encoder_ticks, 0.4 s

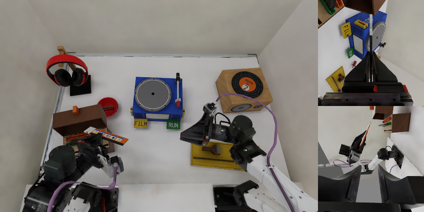R joints 21 64 30 23 -53 83, 208 -55 244, 25 96 -11, -5 -10 -99, 36. L joints -17 29 47 -50 14 77, 199 240 252, 72 -47 -51, 60 4 80, 4. Camera 35 49 887, 41 -2 -91, -1 -100 2
2289,2774,2391,2311,1441,2987,36,1852,2380,2588,1478,2203,2926,4

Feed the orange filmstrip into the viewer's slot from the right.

2280,2763,2370,2286,1451,3047,36,1761,2480,2403,2052,2335,2930,0
